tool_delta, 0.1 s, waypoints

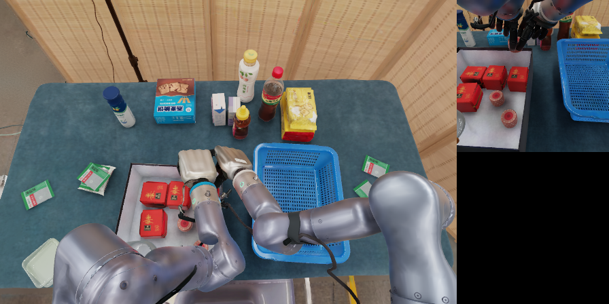R -41 678 242, -78 61 -17, -13 11 99, 50, tips -20 86 120, -36 130 136, -34 80 85, -48 80 71, -62 79 58. L -59 678 238, -1 100 5, -11 -5 99, 39, tips -7 89 121, 8 124 142, 19 78 94, 34 77 79, 51 79 68. Camera 831, 2 91 42, 100 -2 0

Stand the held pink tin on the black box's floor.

R499500500500499499507t500500499i500499500 L500501499500499501461t500500500m500500500
